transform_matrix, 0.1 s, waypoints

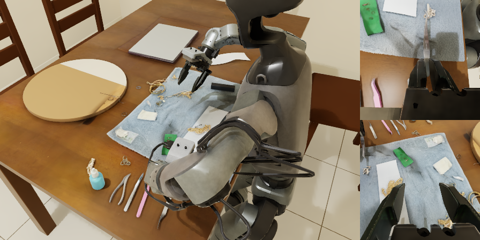R 265 -97 118, 19 71 -67, 96 -27 -1, 53. L 120 162 41, -5 -64 -76, -100 -3 9, 8. Camera -87 554 661, 37 -63 -68, -87 -50 0
right matrix: 0.192 0.962 0.192 0.265 0.644 -0.272 0.715 -0.097 0.740 -0.014 -0.672 0.118; gripper: 0.053
left matrix: 0.081 -0.995 -0.049 0.120 -0.764 -0.031 -0.644 0.162 0.640 0.090 -0.763 0.041; gripper: 0.008

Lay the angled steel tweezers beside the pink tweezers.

right matrix: 0.188 0.963 0.193 0.265 0.648 -0.270 0.713 -0.097 0.738 -0.009 -0.674 0.118; gripper: 0.054
left matrix: 0.093 -0.994 0.056 0.143 -0.741 -0.107 -0.662 0.202 0.665 0.020 -0.747 0.050; gripper: 0.000
